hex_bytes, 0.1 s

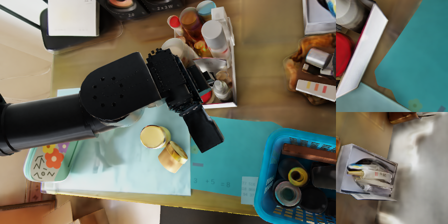R 153 528 172, -19 56 81, 97 0 23, 107. L -164 634 123, -5 99 10, -90 0 -44, 67. Camera 691, -34 93 11, 94 35 0

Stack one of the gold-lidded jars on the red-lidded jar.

8008008008008008000007FC81177180080080061B
